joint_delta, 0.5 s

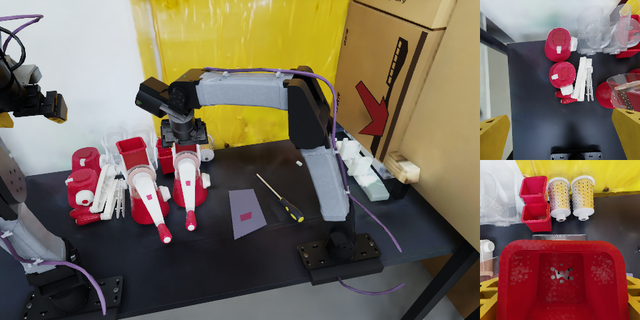R joints 59 113 106 -62 29 54, 303 35 191, 57 1 -82, 0 -100 -1, 63. L joints 13 78 98 -83 5 11, 278 358 312, 45 1 -89, 0 -100 -1, 93. Camera -371 20 665, 76 -16 -63, -20 -98 1

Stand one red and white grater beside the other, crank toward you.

R500501500489498496530
